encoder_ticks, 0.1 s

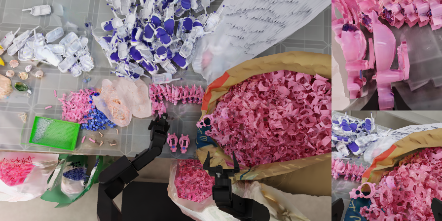R joints -32 38 28 -135 -10 -27 80, 429 -228 339, 96 -1 -28, 8 -96 28, 99. L joints 47 -10 -68 66 34 39 -47, 608 52 30, 73 2 -68, -21 -95 -25, 13. Camera 449 9 1509, 13 1 -99, 5 -100 0
1681,2478,2365,515,1935,1737,2962,99,2588,1937,1272,2796,2435,2487,1509,13

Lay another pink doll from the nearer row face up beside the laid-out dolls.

1681,2478,2365,515,1935,1737,2962,99,2581,1918,1276,2867,2441,2506,1475,7
